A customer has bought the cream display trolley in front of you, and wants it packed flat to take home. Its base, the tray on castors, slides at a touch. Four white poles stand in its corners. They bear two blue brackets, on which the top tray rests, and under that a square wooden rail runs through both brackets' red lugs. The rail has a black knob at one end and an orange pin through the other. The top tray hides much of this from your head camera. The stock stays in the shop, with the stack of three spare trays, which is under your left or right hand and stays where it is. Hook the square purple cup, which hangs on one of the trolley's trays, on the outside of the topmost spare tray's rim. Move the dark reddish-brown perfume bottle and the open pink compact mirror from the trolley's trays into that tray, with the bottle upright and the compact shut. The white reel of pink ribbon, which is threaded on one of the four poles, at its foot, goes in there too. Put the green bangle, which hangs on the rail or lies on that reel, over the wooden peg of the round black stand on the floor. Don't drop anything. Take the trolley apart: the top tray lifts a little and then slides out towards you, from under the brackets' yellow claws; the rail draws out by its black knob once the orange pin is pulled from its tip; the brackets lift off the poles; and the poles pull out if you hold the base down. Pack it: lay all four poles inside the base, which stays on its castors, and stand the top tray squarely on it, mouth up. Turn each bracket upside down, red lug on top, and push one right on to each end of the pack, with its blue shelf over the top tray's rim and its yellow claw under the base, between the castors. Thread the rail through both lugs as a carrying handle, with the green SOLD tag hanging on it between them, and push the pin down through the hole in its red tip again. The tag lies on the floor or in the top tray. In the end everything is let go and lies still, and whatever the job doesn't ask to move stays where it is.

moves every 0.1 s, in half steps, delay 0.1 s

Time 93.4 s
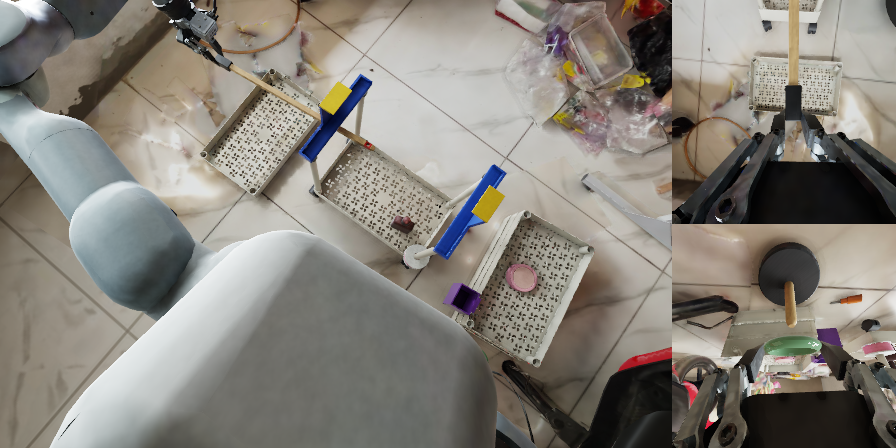C581 R587766201537573558415500553074e597631141 L425723387531593481447500415020e385619320

R497522496502498498490
R493546495506498497490
R499560494
R507560495
R510558497e447544471
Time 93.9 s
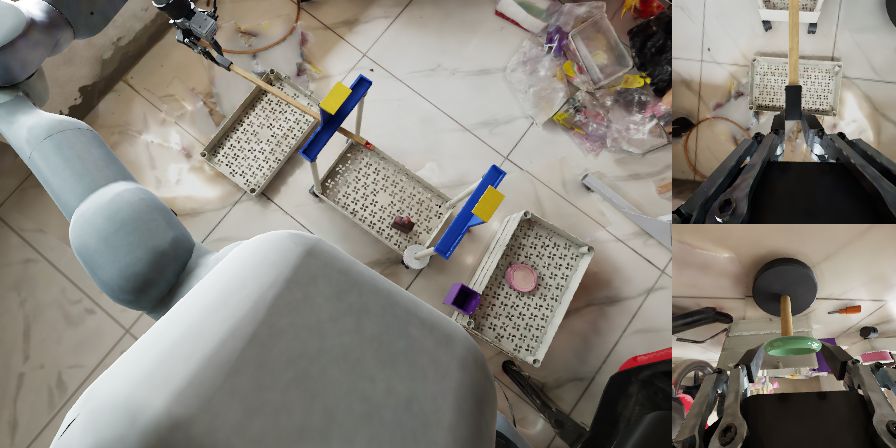C581 R585775201537571561415499552074e590639137 L425723387531593481447500415020e385619320

R504560498e437546468
R507560493
R509560493
R508544497
R506530499e458524485
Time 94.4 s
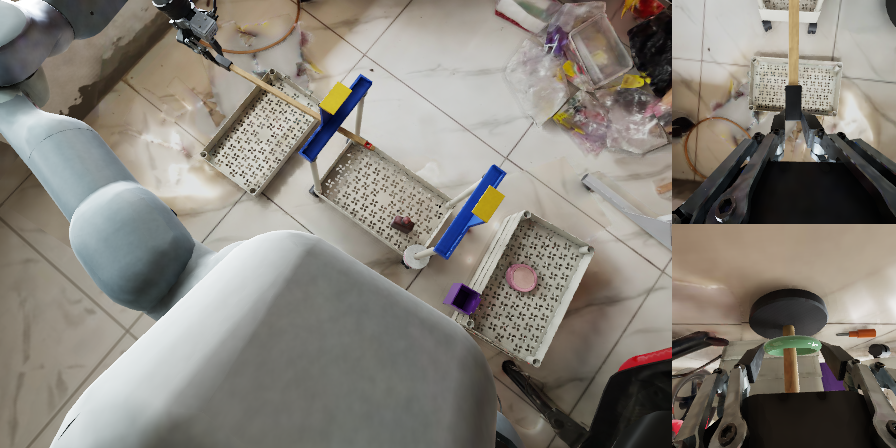C581 R586789201537570560415500553074e578650133 L425723387531593481447500415020e385619320

R502518496498500500521e458512481
R505508493498502500521
R505502495500500498519
R500502498500500500507e491502495
hold
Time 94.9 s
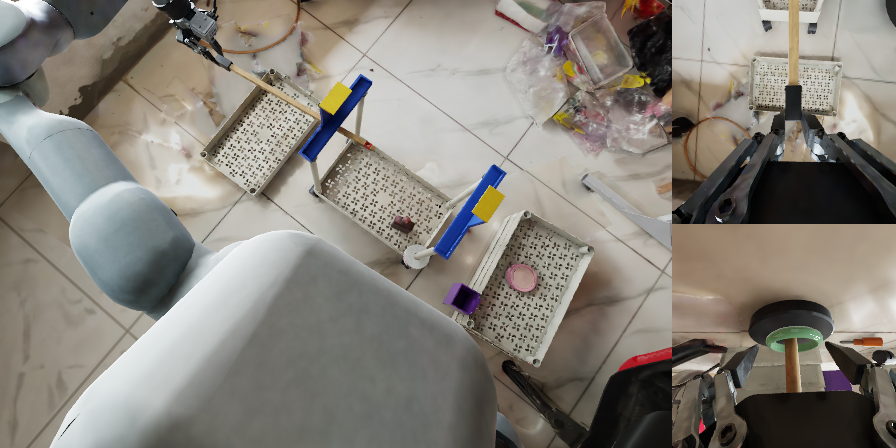C581 R586793201537571560415500553094e573652131 L425723387531593481447500415020e385619320

hold
R498456498
R496414498
R493408511497506508491
R487420527492514517491e540422499
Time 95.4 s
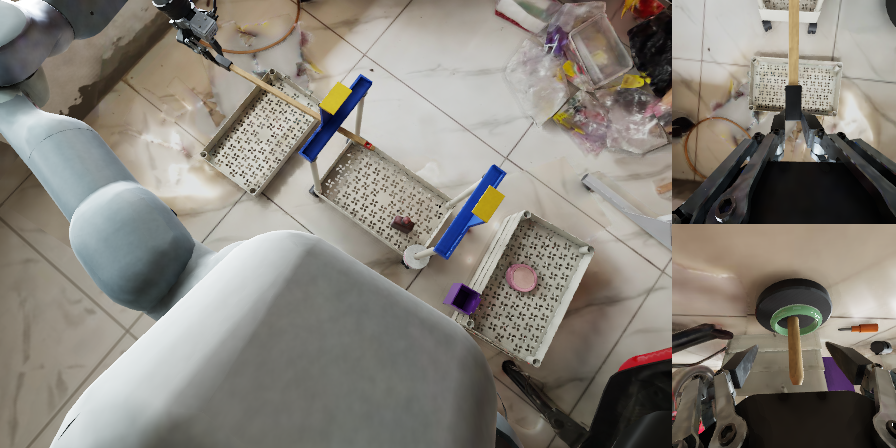C581 R587783200538572559416501554093e578644130 L425723387531593481447500415020e385619320

R483430542491518523493e538432505
R486434551491522527500
R483440556490522529500
R482440562493522527500
R481444560495522528500e550460538
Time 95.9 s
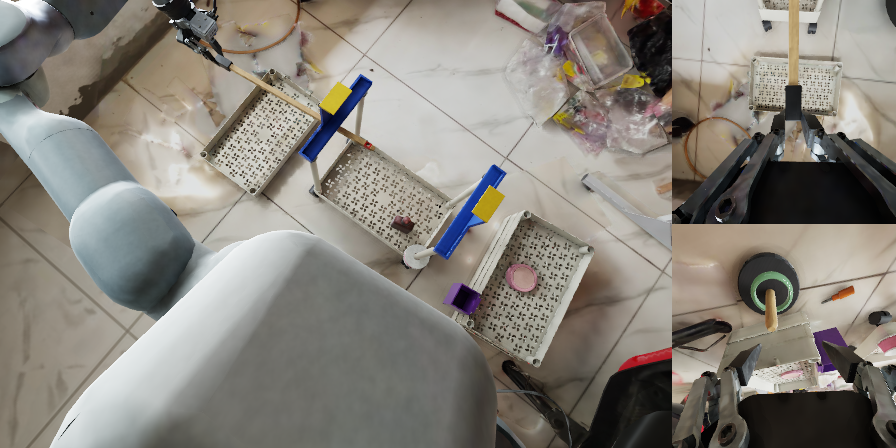C581 R585768209531585544429490570086e591628135 L425723387531593481447500415020e385619320

R481446560496522530500
R485448561496522530500
R486448563497520528500
R486450563499520528500
R484452563498516530500
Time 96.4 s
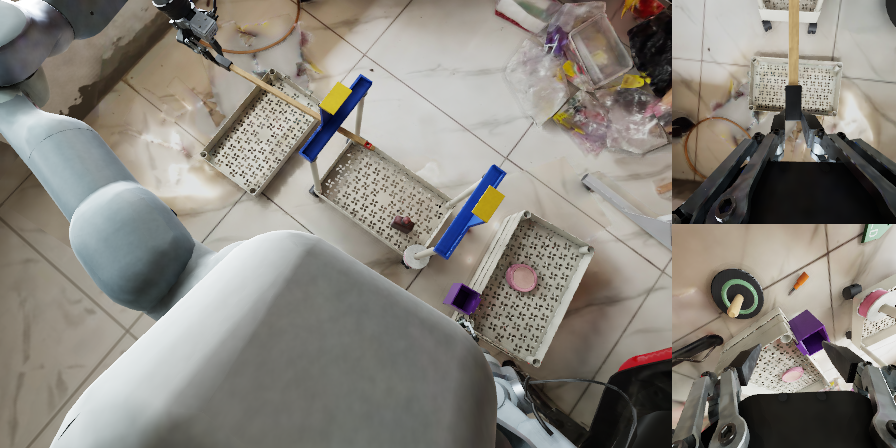C581 R581756223515593534452477585086e607615153 L425723387531593481447500415020e385619320

R491452555497518528500
R497450560499520528500e500446518
R497450562501520528500
R500450563501520528500
R503452561501522528500
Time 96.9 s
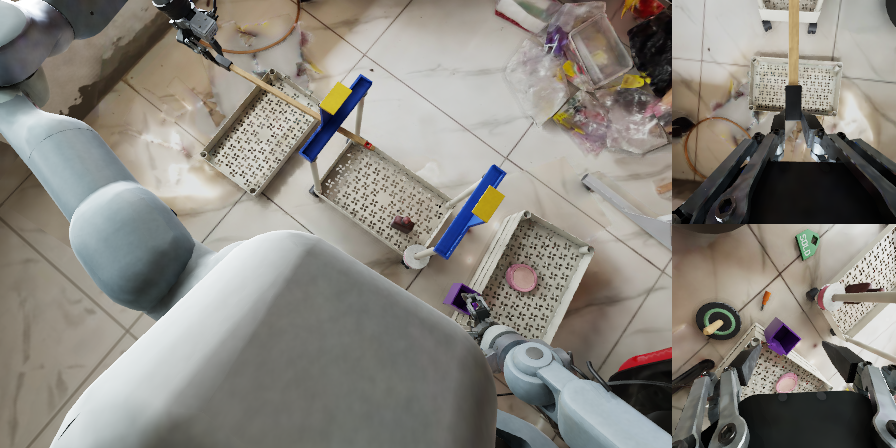C581 R576744236493595530477469592086e614600169 L425723387531593481447500415020e385619320

R507452561501522528500
R509450560501520528500
R513448560501520528500
R513450558501520528500
R511450558501520528500
